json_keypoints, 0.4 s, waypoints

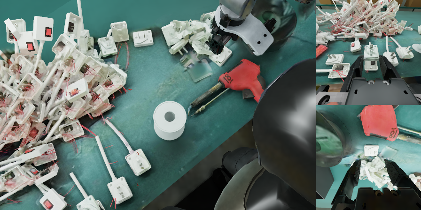R 287 -187 67, 1 -1 -100, -20 98 -1, 55. L 161 248 56, 93 -9 -36, -9 -100 2, 34. Camera 63 165 770, 27 -20 -94, -62 -78 -1
{"right": {"points": [285.0, -185.7, 186.6, 294.1, -223.6, 67.1, 279.5, -150.5, 66.1]}, "left": {"points": [49.3, 258.6, 98.3, 158.6, 220.9, 56.1, 163.3, 275.0, 54.9]}}

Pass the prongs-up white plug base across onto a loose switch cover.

{"right": {"points": [282.3, -187.2, 176.9, 290.2, -225.7, 57.5, 275.4, -152.7, 56.2]}, "left": {"points": [42.5, 256.7, 90.7, 150.7, 224.0, 44.9, 154.6, 268.0, 44.0]}}
